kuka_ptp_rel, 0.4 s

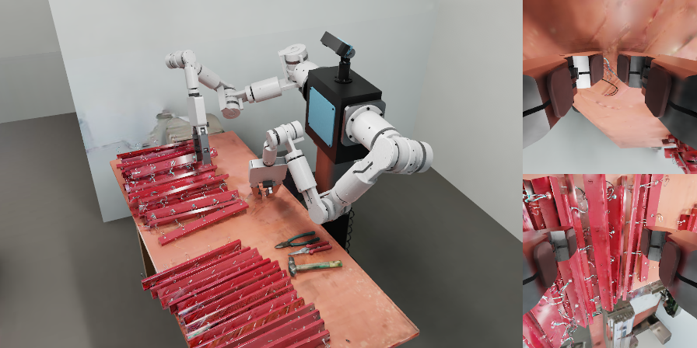R joints 164 -74 67 66 -117 119 -149, 514 -255 176, 3 43 -90, -2 90 43, 101. L joints -107 -115 159 -106 -21 112 -163, 276 -125 14, -9 -41 -91, 98 -21 -1, 28. Camera 871 1474 1298, -28 -78 -56, -94 34 0

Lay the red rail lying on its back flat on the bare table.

L: PTP_REL {A1 -16.99, A2 0.00, A3 -0.96, A4 3.94, A5 -17.46, A6 3.85, A7 1.81}
L: GRIP(33.6)
